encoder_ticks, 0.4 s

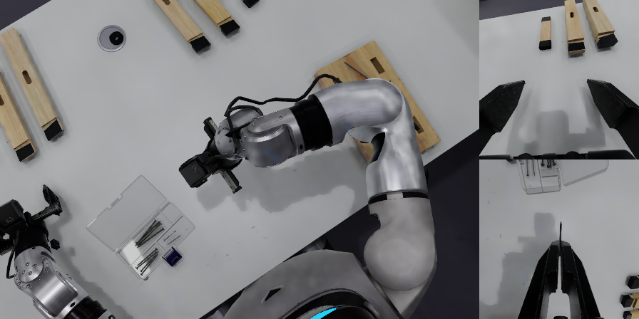R joints -70 -47 67 -19 41 65 36, 261 -33 80, 8 33 -94, 100 0 8, 1. L joints -25 27 7 28 -5 30 -20, 415 278 32, 84 -1 -53, -8 -99 -10, 85. Camera 142 -9 773, 14 -10 -98, -58 -81 0
1252,1518,2812,1827,2515,2791,2456,1,1759,2359,2131,2367,1989,2385,1826,85

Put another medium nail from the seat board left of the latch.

1228,1736,2772,1871,2542,2918,2346,0,1759,2359,2131,2367,1989,2385,1826,85
